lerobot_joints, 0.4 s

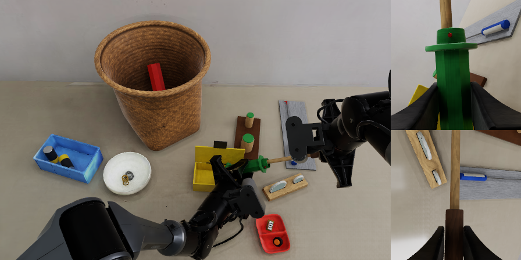R joints 9 95 -68 -5 49 -86, 373 -280 175, 36 -7 -93, 93 7 35, 15. L joints -57 137 -72 -31 -54 72, 393 -135 74, 83 -53 -16, -43 -44 -79, 26. Camera -15 -27 723, 63 1 -78, 2 -100 0
{"right_j1.pos": 8.6, "right_j2.pos": 95.1, "right_j3.pos": -67.9, "right_j4.pos": -5.1, "right_j5.pos": 49.5, "right_j6.pos": -85.9, "right_grip.pos": 15, "left_j1.pos": -57.0, "left_j2.pos": 136.9, "left_j3.pos": -72.4, "left_j4.pos": -31.3, "left_j5.pos": -54.2, "left_j6.pos": 71.9, "left_grip.pos": 26}

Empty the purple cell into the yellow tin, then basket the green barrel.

{"right_j1.pos": 9.5, "right_j2.pos": 95.7, "right_j3.pos": -67.0, "right_j4.pos": -4.6, "right_j5.pos": 49.4, "right_j6.pos": -85.4, "right_grip.pos": 0, "left_j1.pos": -58.5, "left_j2.pos": 136.8, "left_j3.pos": -74.0, "left_j4.pos": -31.3, "left_j5.pos": -54.7, "left_j6.pos": 73.0, "left_grip.pos": 0}
